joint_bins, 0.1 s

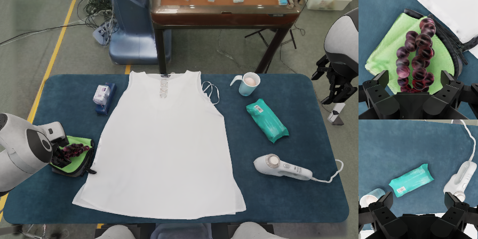R joints -6 -7 -16 -123 -3 114 24, 466 -444 306, -5 -1 -100, -100 -2 5, 85. L joints 15 7 18 -153 -6 160 53, 344 484 57, 0 0 -100, -87 -50 0, 85. Camera 151 3 837, 39 0 -92, -2 -100 -1

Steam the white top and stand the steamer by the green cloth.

128 128 128 128 128 128 128 255 127 120 129 127 135 121 123 255
